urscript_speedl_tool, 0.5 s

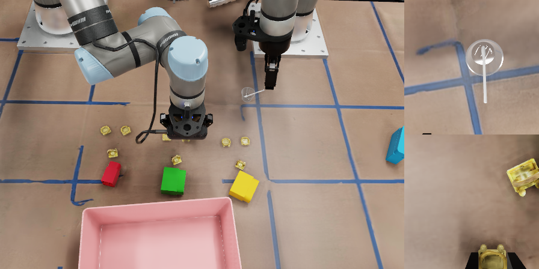R 2 783 442, 0 100 1, -100 0 -2, 24. L 225 692 578, 15 99 -3, 16 0 99, 88. Camera 804, 5 87 49, 100 -6 0

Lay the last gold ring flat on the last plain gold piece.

speedl(in_tool([0.000, -0.001, 0.000, 0.00, -0.01, 0.00]), a=5) # right
rq_move(150) # right
speedl(in_tool([0.000, 0.000, 0.000, 0.00, 0.00, 0.00]), a=5) # left
rq_move(0) # left
